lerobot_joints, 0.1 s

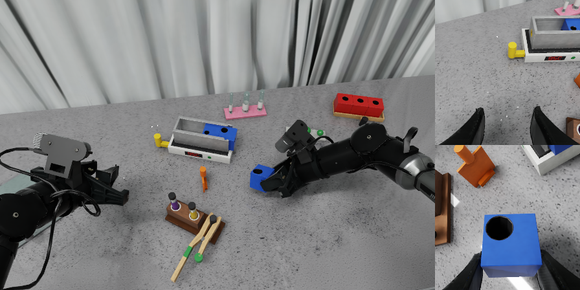R joints 3 94 -62 53 54 -67, 343 -114 72, 25 66 -70, 71 -62 -33, 40. L joints -3 70 -57 -31 36 37, 351 218 164, 75 -32 -57, -39 -92 0, 37. Camera 8 50 657, 60 -8 -80, -14 -99 0
{"right_j1.pos": 3.2, "right_j2.pos": 93.5, "right_j3.pos": -62.3, "right_j4.pos": 52.9, "right_j5.pos": 54.3, "right_j6.pos": -67.0, "right_grip.pos": 40, "left_j1.pos": -3.2, "left_j2.pos": 69.7, "left_j3.pos": -56.5, "left_j4.pos": -31.2, "left_j5.pos": 36.3, "left_j6.pos": 36.9, "left_grip.pos": 37}

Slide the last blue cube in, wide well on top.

{"right_j1.pos": -0.1, "right_j2.pos": 99.8, "right_j3.pos": -68.2, "right_j4.pos": 58.4, "right_j5.pos": 54.6, "right_j6.pos": -84.9, "right_grip.pos": 0, "left_j1.pos": -3.2, "left_j2.pos": 69.7, "left_j3.pos": -56.5, "left_j4.pos": -31.2, "left_j5.pos": 36.3, "left_j6.pos": 36.9, "left_grip.pos": 37}
